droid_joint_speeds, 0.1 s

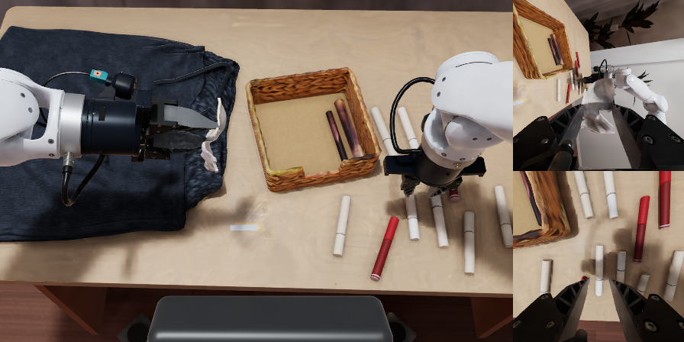R joints 19 -47 -56 -95 155 34 -35, 404 -242 61, 1 0 -100, -1 -100 0, 28. L joints -17 -31 50 -97 -142 39 -39, 386 70 253, 5 -96 -26, -6 -26 96, 39. Camera 8 3 851, 48 1 -88, 0 -100 -1

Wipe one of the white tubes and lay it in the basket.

[0.00, 0.00, 0.00, 0.00, 0.00, 0.00, 0.00, 0.66, 0.20, 0.10, -0.04, 0.01, -0.19, -0.03, -0.33, 1.00]
